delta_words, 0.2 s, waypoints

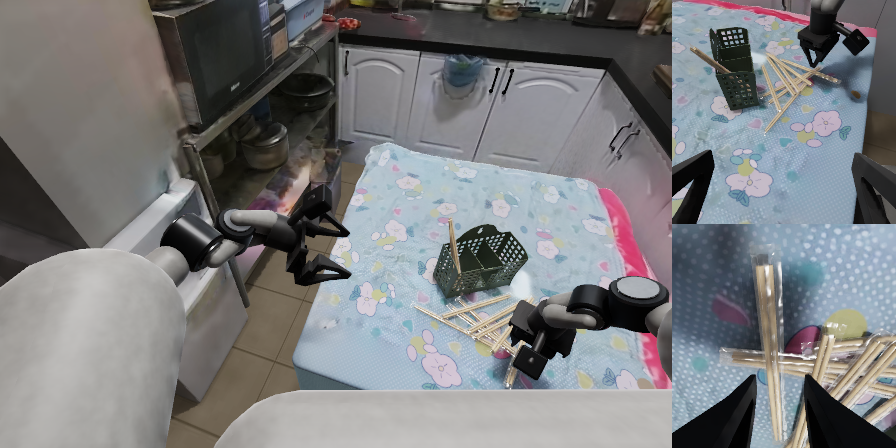R 383 658 295, -2 100 0, -78 -2 63, 30. L 14 447 369, 89 45 1, 1 1 -100, 89. Base. Camera 730, 0 71 70, 100 0 0

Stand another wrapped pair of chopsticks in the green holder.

R right 2 down 3 near 1 ccw 1 tipright 1 open 1 B500500500
